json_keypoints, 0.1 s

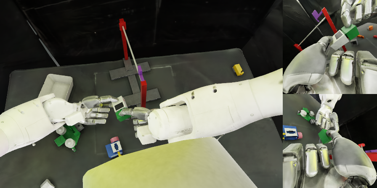R 376 59 191, 28 91 -31, 11 28 95, 25, tips -49 -79 197, -46 -113 198, -27 -77 97, -7 -79 92, 11 -86 82. L 432 73 179, -12 -95 27, -16 -25 -95, 25, tips -47 76 195, -48 112 195, -27 78 98, -5 80 94, 13 86 84. Camera 171 32 800, 41 -7 -91, -17 -99 0
{"right": {"points": [342.1, -50.5, 227.4, 373.1, 52.4, 169.4, 378.3, 65.2, 212.2], "thumb": [-48.6, -79.1, 197.4], "index": [-46.0, -112.9, 197.7], "middle": [-27.2, -76.9, 96.6], "ring": [-7.4, -79.2, 91.6], "little": [11.3, -86.3, 81.5]}, "left": {"points": [446.5, 187.4, 146.5, 428.6, 67.1, 157.6, 435.8, 78.5, 200.8], "thumb": [-47.3, 76.4, 194.8], "index": [-48.3, 112.3, 194.9], "middle": [-26.6, 77.9, 98.5], "ring": [-5.5, 79.5, 93.5], "little": [12.5, 85.5, 84.1]}}

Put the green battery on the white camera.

{"right": {"points": [345.0, -50.3, 227.2, 377.4, 56.1, 181.0, 379.7, 61.8, 200.1], "thumb": [-48.6, -79.0, 197.4], "ring": [-7.5, -79.2, 91.5]}, "left": {"points": [446.5, 187.4, 146.5, 430.6, 70.3, 169.6, 433.8, 75.3, 188.7], "thumb": [-47.3, 76.0, 194.9], "index": [-48.2, 111.9, 194.8], "ring": [-5.4, 79.5, 93.6]}}
